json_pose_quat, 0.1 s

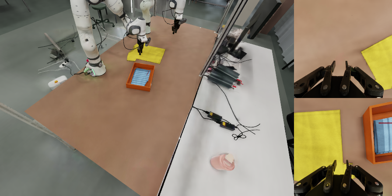R 277 -120 91, -1 0 -100, 20 -98 0, 40. L 480 382 172, 0 0 -100, -32 -95 0, 40. Camera 873 -1142 877, -24 53 -81, 88 48 5
{"right": {"position": [0.277, -0.120, 0.091], "rotation": [0.001, -0.995, -0.098, 0.007], "gripper": 0.040}, "left": {"position": [0.480, 0.382, 0.172], "rotation": [0.001, 0.987, -0.161, 0.000], "gripper": 0.040}}

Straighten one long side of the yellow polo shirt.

{"right": {"position": [0.269, -0.121, 0.061], "rotation": [0.000, -0.995, -0.102, 0.003]}, "left": {"rotation": [0.001, 0.987, -0.161, 0.001]}}
